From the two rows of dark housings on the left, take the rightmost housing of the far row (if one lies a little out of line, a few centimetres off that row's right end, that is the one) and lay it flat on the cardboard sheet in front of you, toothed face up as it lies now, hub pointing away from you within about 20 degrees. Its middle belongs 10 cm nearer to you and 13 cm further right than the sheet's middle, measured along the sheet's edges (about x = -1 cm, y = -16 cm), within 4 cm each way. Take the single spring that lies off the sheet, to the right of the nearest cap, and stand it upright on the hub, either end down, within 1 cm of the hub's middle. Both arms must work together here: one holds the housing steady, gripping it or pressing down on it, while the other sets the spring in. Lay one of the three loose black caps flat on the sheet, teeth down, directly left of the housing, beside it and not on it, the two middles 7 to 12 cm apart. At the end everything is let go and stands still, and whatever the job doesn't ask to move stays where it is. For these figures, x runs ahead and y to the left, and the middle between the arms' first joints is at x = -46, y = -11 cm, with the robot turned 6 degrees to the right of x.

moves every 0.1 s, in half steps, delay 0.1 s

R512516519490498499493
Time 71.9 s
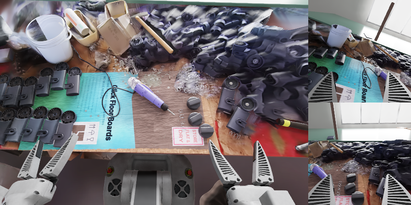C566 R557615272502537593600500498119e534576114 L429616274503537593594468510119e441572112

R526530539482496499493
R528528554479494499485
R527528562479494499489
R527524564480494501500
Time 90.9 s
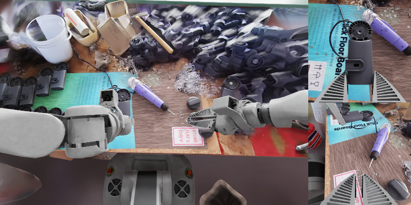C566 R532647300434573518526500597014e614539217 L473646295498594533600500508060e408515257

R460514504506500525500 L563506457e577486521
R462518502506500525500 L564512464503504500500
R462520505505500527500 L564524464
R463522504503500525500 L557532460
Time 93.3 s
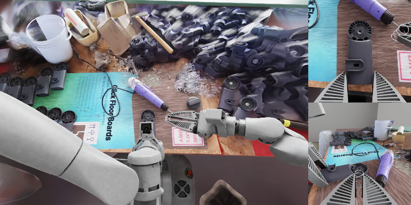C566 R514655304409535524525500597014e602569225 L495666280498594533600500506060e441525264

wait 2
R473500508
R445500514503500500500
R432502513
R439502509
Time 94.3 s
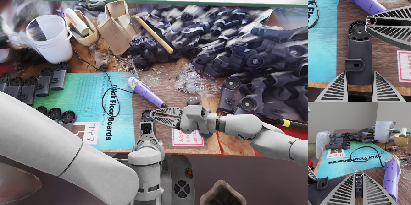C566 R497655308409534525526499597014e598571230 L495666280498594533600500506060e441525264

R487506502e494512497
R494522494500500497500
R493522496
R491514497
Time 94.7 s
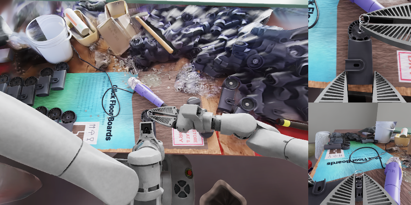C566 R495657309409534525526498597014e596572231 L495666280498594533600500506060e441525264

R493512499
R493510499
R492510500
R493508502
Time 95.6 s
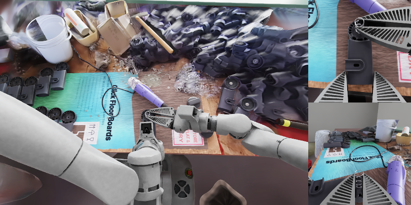C566 R493659309409534525526497597014e594574231 L495666280498594533600500506060e441525264

R500502500500500500508
hold
hold
hold
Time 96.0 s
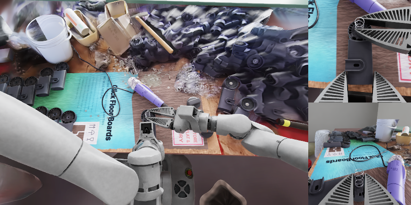C566 R493659309410535525526498597022e594575231 L495666280498594533600500506060e441525264

hold
R500500500500498500510
R500500500500500500510
R500500500500500500506
hold
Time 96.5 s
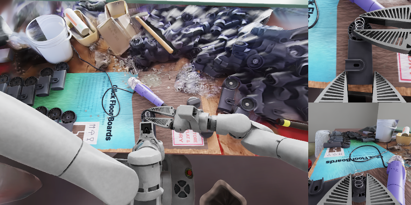C566 R493659309409534525525498597031e594575231 L495666280498594533600500506060e441525264

hold
hold
R520490494
R538480489
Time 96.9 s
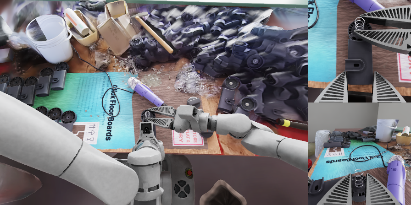C566 R494659308409534524525498597031e596573230 L495666280498594533600500506060e441525264

R558472489500502497500 L500500500500502500514
R565468487500504494500 L500500500500502500513
R547476497500504494500 L499500499500500500508
R544482500494510489508 L501500499500500500505
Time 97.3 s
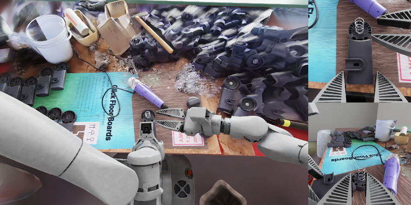C566 R504654306410537525527498596031e603565226 L495666280498594533600500506071e441525264

R551486493488514481508 L501500499500500500505
R561476497488518478510 L500472497500500500505
R561470503488518478507e544440439 L500442497
R552476503490516479509e533458445 L487428505500498500505
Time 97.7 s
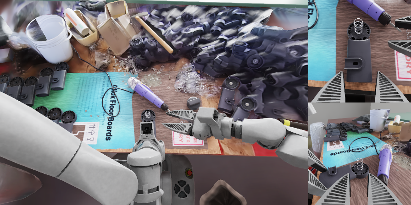C566 R514652302420552529536503593043e611555219 L496661280499594533600499505076e439521263

R550484500491514483506 L476428508
R542488496493512485500 L472432509
R541490498493512485507 L457450520499496501500
R541490498493510485507 L441466530499494501500
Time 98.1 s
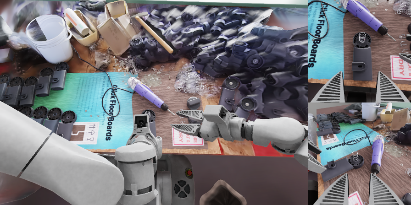C566 R523650300429563532545506589051e615549210 L491649282499594533600499506079e431512262

R541492498493510485500 L433474533499492501500
R542496496493512485506 L436476533500494500500
R541498495491512483506e505478483 L433478533500494500500
R541498495491512483500e504476490 L436476536500494500500
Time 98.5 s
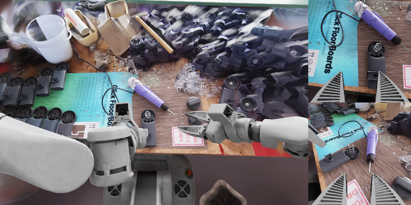C566 R531652297439572532553507585059e617546205 L477645288496595532599500511079e420506259

R523486508498506490500 L464484524
R523490505497506492506 L464484524501496499500
R534500493493510487506 L447484530500496497500
R539502490491512486500 L437478534499494499500
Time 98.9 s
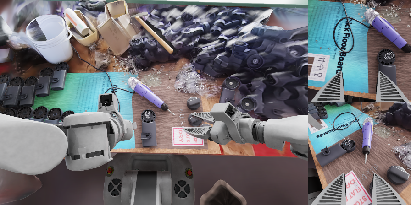C566 R536651297447578532558506581064e617543204 L467642292496595531599500513079e412502255

R524500495495508490500e502478504 L462482525
R524500495495508490507e500474508 L462484525501496499500
R530486509495508487507 L446484528500494500500
R537494499493510485500 L437478537500494500500
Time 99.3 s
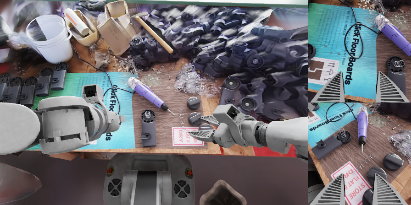C566 R542651295455584531563505577070e617540204 L457639297494595531599500517079e404500251

R524498495495506490500 L462484525
R522498494495506490506 L462484525501496499500
R534502491493510487506 L447484530501494499500e475484477
R538502489490510485500 L436478536500494500500e474484472
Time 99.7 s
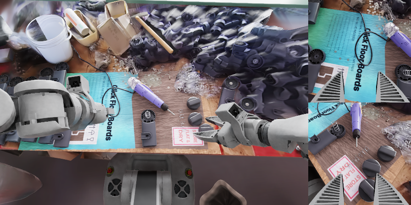C566 R548652292464589529568504573076e617537205 L447637302494595530598500520079e398498246

R523498497495506490500e498476517 L465480525
R521498498495504490505 L468486522501496499500
R523494502495506490505 L459488519
R525498499495506490500 L458486524500496500500
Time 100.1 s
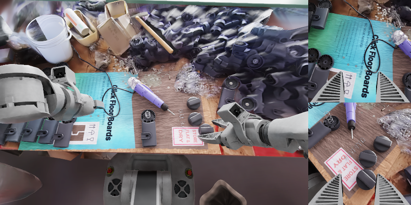C566 R552653291471592527572503570079e617534208 L440635306493595530598500522079e395496243

R521500495496504493500 L467486521
R517498500497504494500 L475490515500496500500
R516498501497504494500 L481492512
R511498500497504494500 L483494509
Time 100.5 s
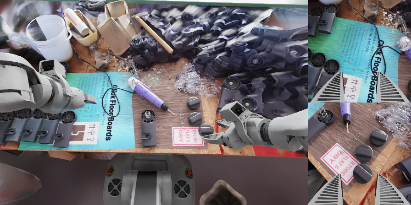C566 R556653290476594525574501567080e616533210 L434633310492595530597500524079e392496241

R510500498 L485494507
R508502497 L487494507
R508502497498502496500 L489496506500498500500e506490497
R511502497 L490496507e507490498
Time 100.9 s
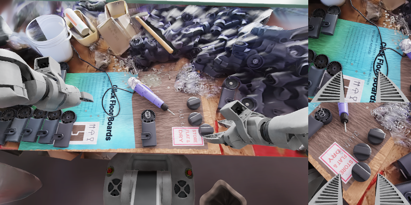C566 R558653290479595524575500566080e616532211 L430632311492595530597501525079e392495240

R507500496 L492492509
R507500496497500497500 L493496504
R504500498e499490507 L496498502
hold
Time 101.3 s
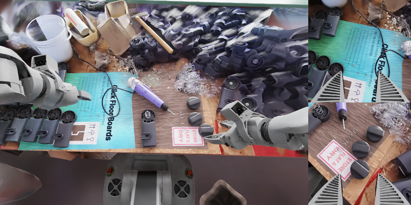C566 R558653289480595523575500566080e616532212 L429631312492595530597501525079e392495240

hold
hold
hold
R497520509
R493542516500502500500
